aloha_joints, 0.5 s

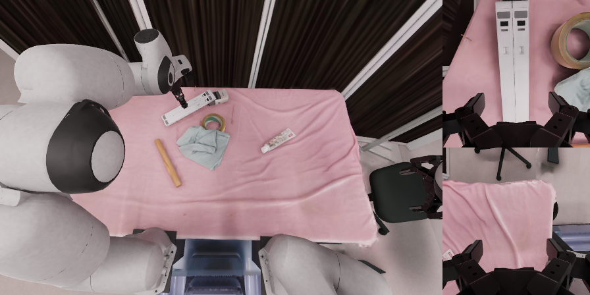R joints -19 -49 -27 -152 -21 107 12, 203 -508 321, 2 -1 -100, -100 -2 -2, 85. L joints -1 18 -4 -121 -7 143 15, 596 189 129, 7 -10 -99, -86 -51 -1, 85. Camera 91 -7 858, 36 1 -93, 5 -100 0
[-0.012, 0.317, -0.066, -2.105, -0.126, 2.491, 0.268, 1.00, -0.330, -0.850, -0.479, -2.644, -0.366, 1.861, 0.207, 1.00]

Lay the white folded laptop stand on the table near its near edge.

[-0.017, 0.365, -0.071, -2.075, -0.139, 2.512, 0.255, 1.00, -0.342, -0.858, -0.491, -2.637, -0.382, 1.834, 0.177, 1.00]
